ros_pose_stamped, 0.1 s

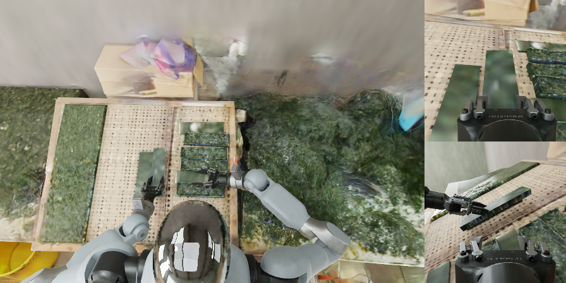R 443 52 164, 20 91 -37, 96 -25 -11, 63. L 453 230 139, 93 -9 -36, -4 -99 14, 50. Camera -104 -26 1269, 57 0 -82, 4 -100 2
right_pose: {position: {x: 0.4434, y: 0.0522, z: 0.1644}, orientation: {x: -0.674, y: -0.481, z: -0.416, w: 0.377}}
right_gripper: {position: 0.0631}
left_pose: {position: {x: 0.4533, y: 0.2303, z: 0.1389}, orientation: {x: 0.825, y: 0.023, z: 0.560, w: 0.067}}
left_gripper: {position: 0.0497}

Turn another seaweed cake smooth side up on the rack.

right_pose: {position: {x: 0.4213, y: 0.0466, z: 0.1439}, orientation: {x: -0.635, y: -0.597, z: -0.405, w: 0.277}}
right_gripper: {position: 0.0634}
left_pose: {position: {x: 0.4508, y: 0.2304, z: 0.1282}, orientation: {x: 0.830, y: 0.003, z: 0.558, w: 0.015}}
left_gripper: {position: 0.0357}
